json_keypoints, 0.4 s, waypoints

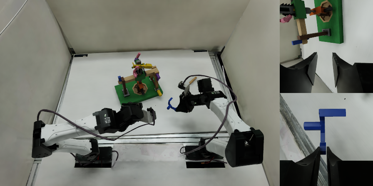R 211 -168 142, 22 75 -62, 74 -54 -39, 11. L 182 83 238, 73 -35 -59, -66 -14 -74, 30. Camera -191 23 964, 53 2 -85, -1 -100 -3
{"right": {"points": [184.3, -258.1, 217.2, 199.2, -159.8, 148.3, 222.1, -176.6, 136.2]}, "left": {"points": [94.5, 124.8, 308.9, 165.6, 79.2, 220.1, 198.4, 86.4, 256.6]}}

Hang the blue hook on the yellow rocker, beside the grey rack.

{"right": {"points": [209.3, -214.8, 237.6, 200.6, -104.4, 190.5, 218.1, -108.6, 181.7]}, "left": {"points": [82.6, 89.7, 310.7, 162.8, 67.0, 220.9, 189.8, 56.9, 261.4]}}
